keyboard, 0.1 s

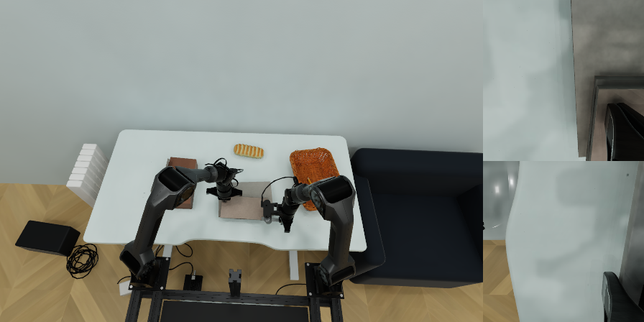R 187 1087 376, -3 100 -5, 5 5 100, 14. L -56 1073 466, -1 100 0, 100 1 -5, 0. Camera 1138, 1 85 52, 100 -1 0

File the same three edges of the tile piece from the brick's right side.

R> w4 x7
